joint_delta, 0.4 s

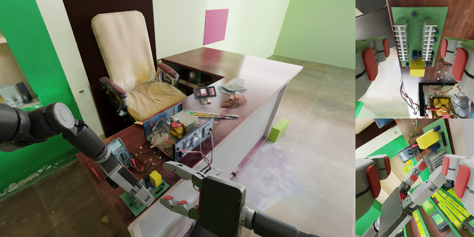R joints -106 94 -152 127 -14 -47 -64, 432 42 109, 56 78 -28, -57 11 -82, 106. L joints -63 103 87 -105 -35 -37 60, 438 145 50, 22 -21 -95, 72 69 1, 106. Torso joints 64. Base. Camera 73 2 636, 82 0 -58, 0 -100 0

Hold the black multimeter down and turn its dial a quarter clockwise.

R547468494506521474481500 L466496509489505470469500 B500500499
